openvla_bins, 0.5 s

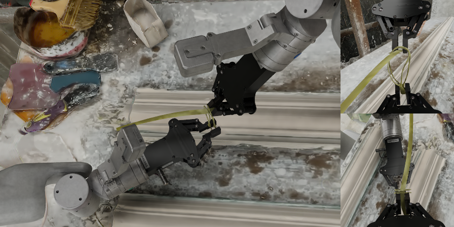R 74 -11 743, -43 51 74, -34 -86 39, 7. L 72 26 817, 89 -45 8, 45 81 -39, 10. Camera 866, -20 -33 -92

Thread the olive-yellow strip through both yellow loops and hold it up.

128 128 128 128 128 128 11 127 126 124 128 129 128 19
